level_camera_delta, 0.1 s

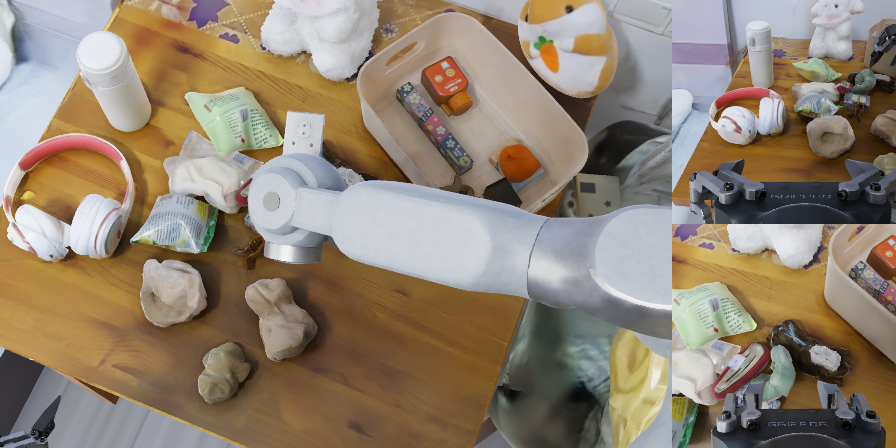R -36 1046 443, 2 90 43, 99 3 -11, 55. L -355 968 173, 24 58 78, 96 0 -29, 102. Camera 1156, 0 94 35, 100 0 0

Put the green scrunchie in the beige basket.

R494505499500501501499
